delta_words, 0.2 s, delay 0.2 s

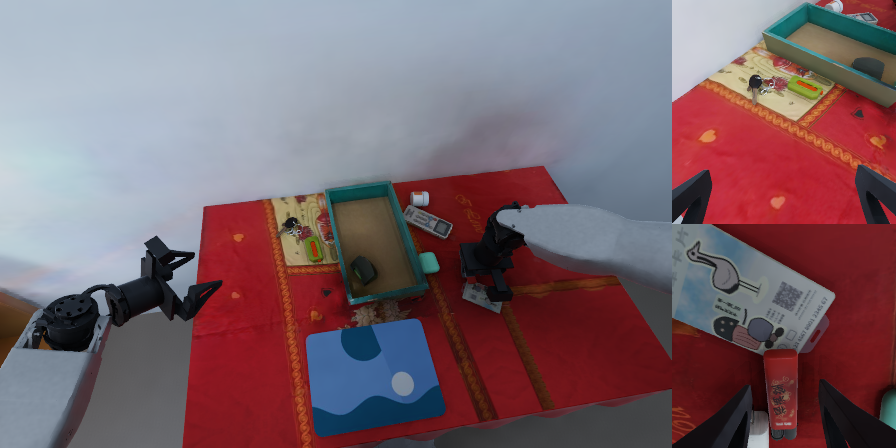R 327 744 342, -1 100 0, -100 -1 -6, 41. L -263 587 275, 60 50 63, 73 -1 -68, 89. Base. Head -8 56. Camera 775, -1 84 54, 100 1 0

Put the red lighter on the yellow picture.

R left 1 down 19 near 1 tipaway 0 open 1 L right 0 close 1 B500500500
